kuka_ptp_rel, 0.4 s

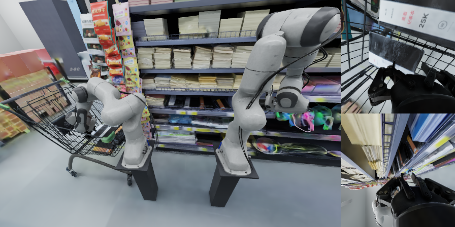R joints -97 0 36 -156 64 100 111, 322 -434 165, 62 70 -35, -23 -26 -94, 35. L joints 59 71 10 -78 -48 144 5, 292 914 -195, 28 -7 -96, -96 -13 -27, 88. Camera -526 -7 689, 80 11 -58, 10 -99 -6

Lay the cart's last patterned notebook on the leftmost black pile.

R: GRIP(35.1)
L: PTP_REL {A1 -0.12, A2 0.00, A3 -0.20, A4 0.07, A5 0.24, A6 0.03, A7 -0.20}
